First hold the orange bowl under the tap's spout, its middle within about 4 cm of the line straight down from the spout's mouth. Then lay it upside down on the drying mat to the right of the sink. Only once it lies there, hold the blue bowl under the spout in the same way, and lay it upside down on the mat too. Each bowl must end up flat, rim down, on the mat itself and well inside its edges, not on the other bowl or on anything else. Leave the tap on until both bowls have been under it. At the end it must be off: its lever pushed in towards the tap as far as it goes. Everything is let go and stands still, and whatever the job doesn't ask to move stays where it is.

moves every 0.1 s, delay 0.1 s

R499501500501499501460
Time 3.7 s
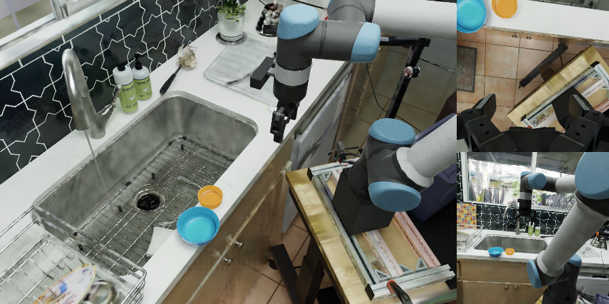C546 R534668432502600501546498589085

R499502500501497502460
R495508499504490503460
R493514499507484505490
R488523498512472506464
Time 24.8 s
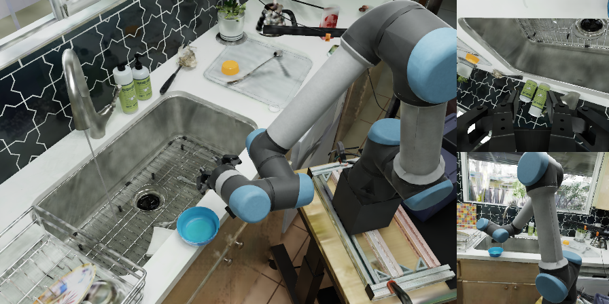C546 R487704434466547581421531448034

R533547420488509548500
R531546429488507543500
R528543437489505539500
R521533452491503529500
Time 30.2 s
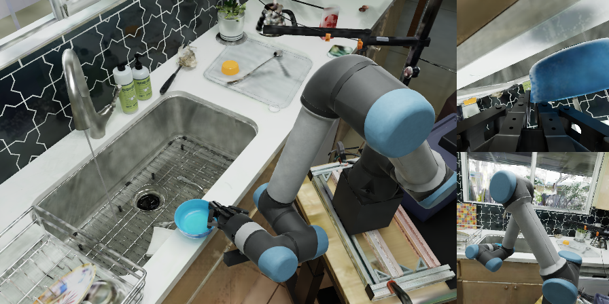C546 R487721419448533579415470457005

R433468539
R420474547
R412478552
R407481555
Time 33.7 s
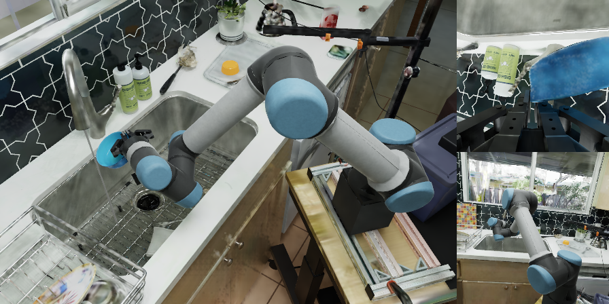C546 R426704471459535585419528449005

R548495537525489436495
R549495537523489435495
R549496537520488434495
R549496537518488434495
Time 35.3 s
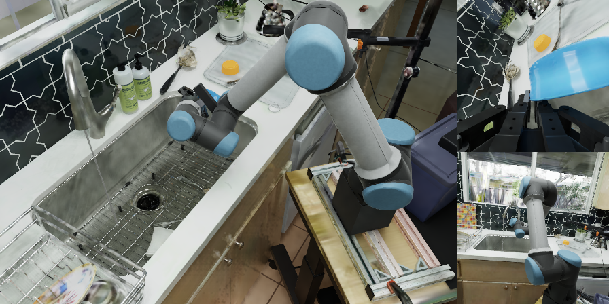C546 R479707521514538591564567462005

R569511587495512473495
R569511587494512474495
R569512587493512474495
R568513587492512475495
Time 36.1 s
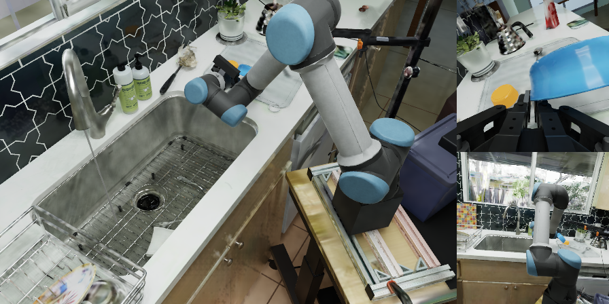C546 R509713559545536582575535444005

R547534575499513493495
R544536572501513496495
R538535564502511497495
R534533557502510498495
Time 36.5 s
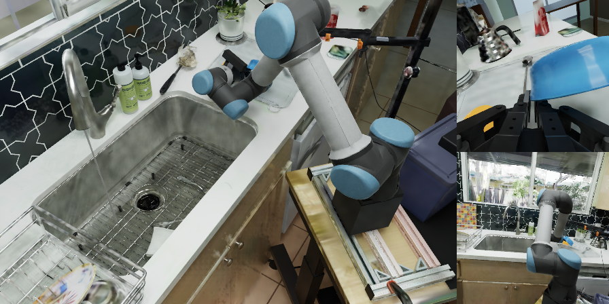C546 R522722579557533575570529434005

R527529546502507498495
R521525537501505499495
R516520528501504499495
R512517521
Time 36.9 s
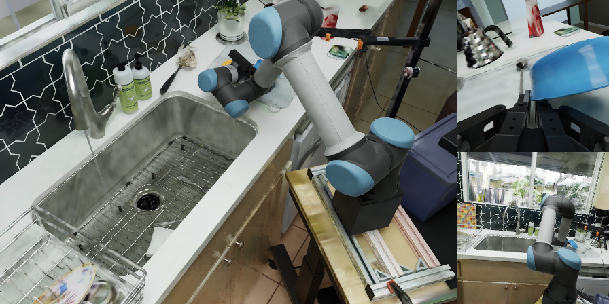C546 R529729590562531572566529431005

R508512515
R506508510
R503505506
R502502504
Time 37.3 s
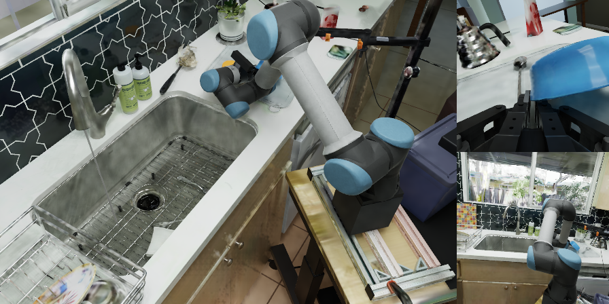C546 R530732593563531571565529430005

R501501502
hold
hold
hold
R500500501500500500521
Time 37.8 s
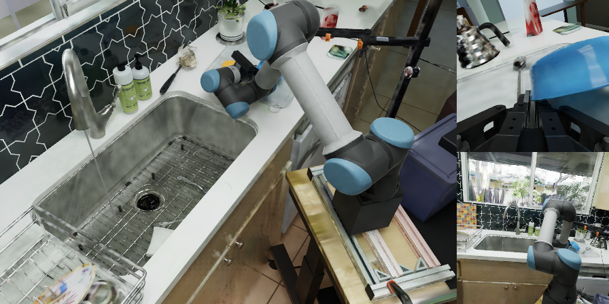C546 R531732594563531571565529430005

R500500500500500500521
R500500500500500500521
R500500500500500500521
R499500500499500500511
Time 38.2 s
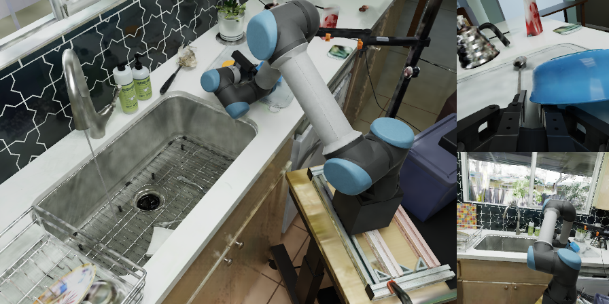C546 R531732594563531571565529430021

R499501499
R497503497495497502500
R496504494492494503500
R493505490488491506500
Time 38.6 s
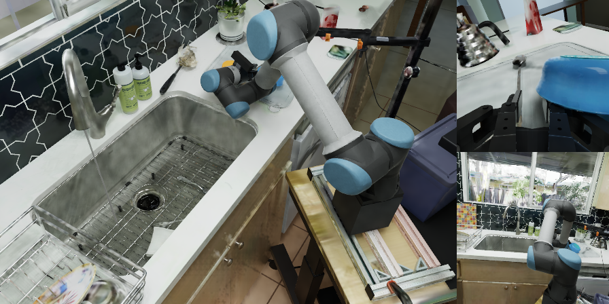C546 R530733593562533571566527430026

R491505487485488507500
R488504482484487508500
R485502478484487509500
R482501473487488507500
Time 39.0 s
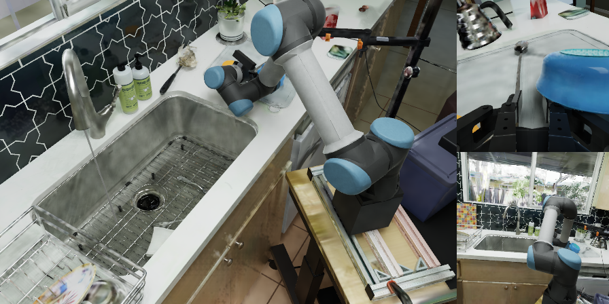C546 R528735590553545572571523433026

R480499469489490506500
R477496465493491503500
R475492462496492502500
R474486461498493500500
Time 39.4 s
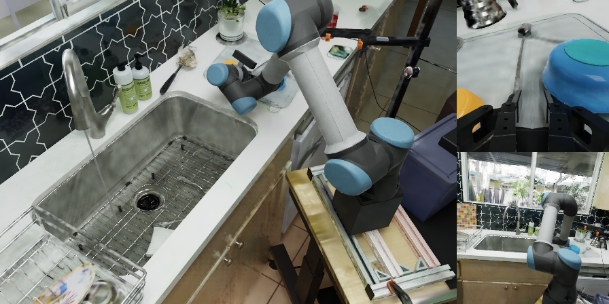C546 R524735584545553572575521437026

R473481461500493499500
R477481468501495499500
R482483475501496499500
R488487483501497499500
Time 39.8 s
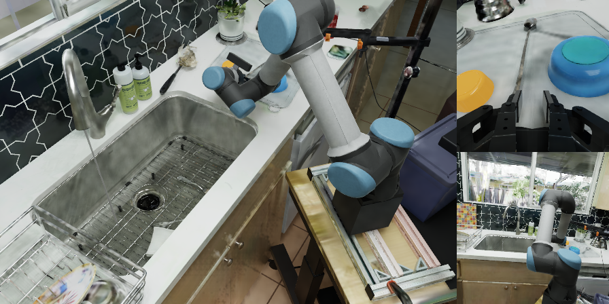C546 R517732575541554574579520441026

R493491489
R496494494
R498496496
R499497498
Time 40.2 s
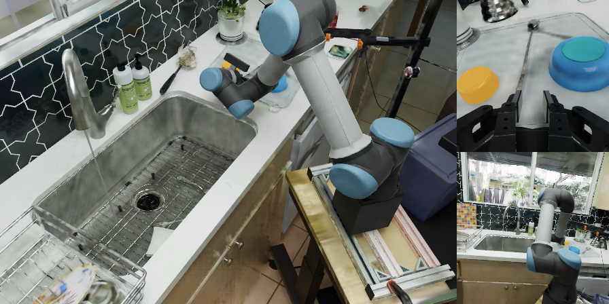C546 R516730573540553574579520443026

R499497498
R500498499
hold
hold
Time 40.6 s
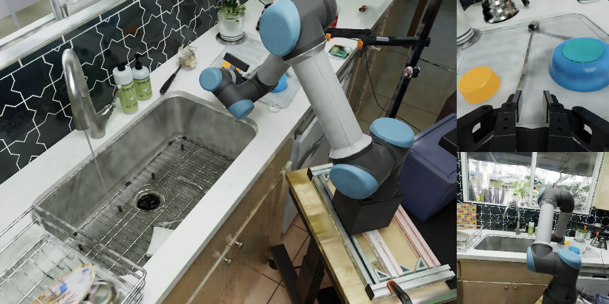C546 R515729572540553575580520443026

hold
hold
R498499498500500500514
R496497496500499500514
R488490486500496499514
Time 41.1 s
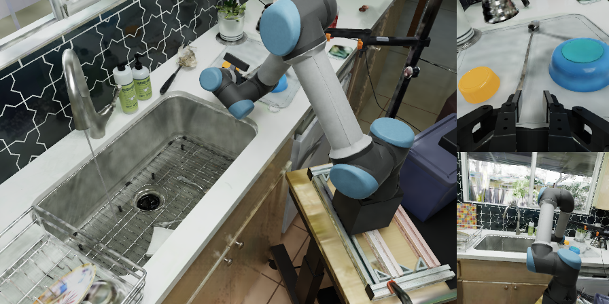C546 R515729572540553575580520443026

R481484477501493498514
R467476464502486496500
R456470455503481495500
R441468449504474495500
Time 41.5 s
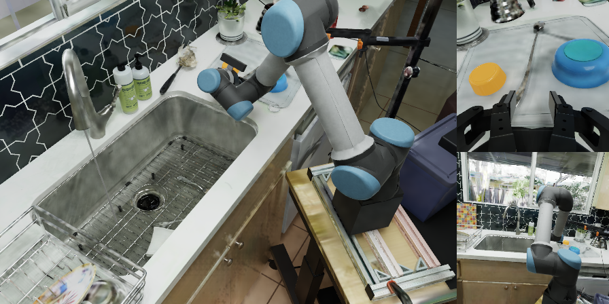C546 R510725566536551578584518449040

R431468445504468496500
R422470444505463496500
R416471443505459497500
R412472443506457497500
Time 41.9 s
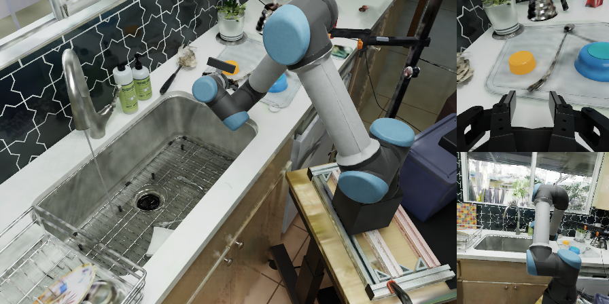C546 R493717554515548587595516475040

R410474443506455498500
R409475443506455498500
R408475443506455499500
R408475443507455499500
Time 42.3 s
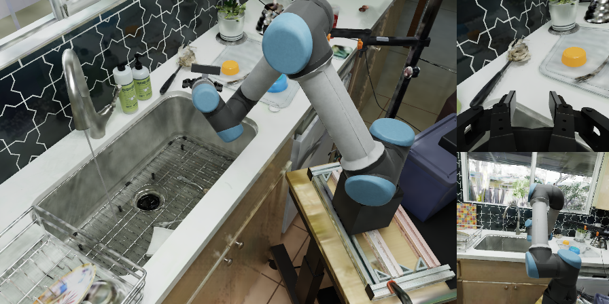C546 R471711541483544588598515512040

R408476442507455500500
R408478446507456501500
R408481449506457501500
R410487457506460501500
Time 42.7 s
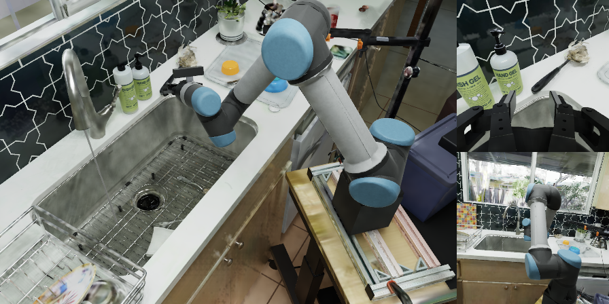C546 R449705528452539578587514547040

R411493464505463502500
R416498474505468502500
R421503482504472502500
R434505491503479501500
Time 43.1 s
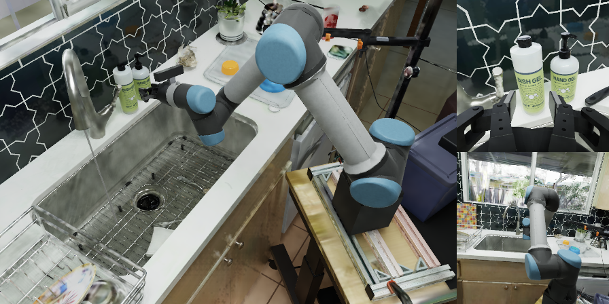C546 R428703520430536562569512571040

R445507498502484501500
R461507502501490500500
R473506504500493500500
R484505504500496500500
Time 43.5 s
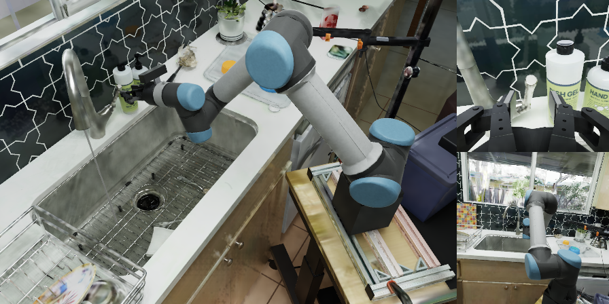C546 R415703519422534553559511580040

R491505504
R495504503
R498504503
R499504502
